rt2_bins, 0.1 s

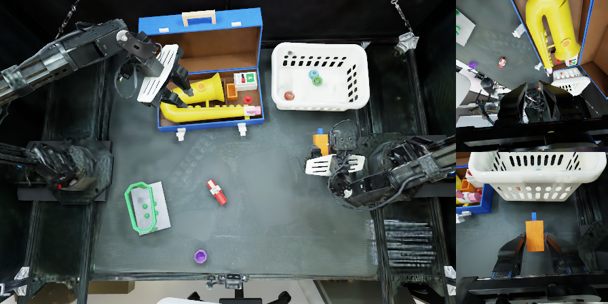R 57 -261 64, 72 7 -69, 5 -100 -4, 35. L 141 108 219, -21 -40 -89, 94 -34 -7, 25. Camera -136 -5 860, 22 2 -98, -1 -100 -2

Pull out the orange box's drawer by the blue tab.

0 129 139 133 131 115 132 255 129 124 132 122 132 116 153
